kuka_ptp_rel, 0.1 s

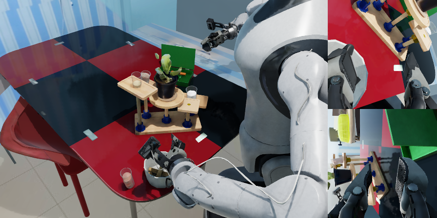R joints -15 38 -31 -93 63 -46 31, 187 -586 195, 89 22 -41, -30 -40 -87, 34. L joints 50 -23 -14 -104 1 -29 0, 344 119 148, 35 -89 -28, -59 -44 68, 66. Camera 308 780 851, 5 -77 -63, -100 -7 0

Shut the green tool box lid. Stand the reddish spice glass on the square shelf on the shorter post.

R: PTP_REL {A1 10.24, A2 -3.73, A3 -9.86, A4 9.39, A5 13.97, A6 -0.52, A7 11.11}
R: GRIP(33.4)
L: PTP_REL {A1 -0.17, A2 0.34, A3 -0.57, A4 2.76, A5 4.83, A6 -0.51, A7 2.77}
L: GRIP(70.3)
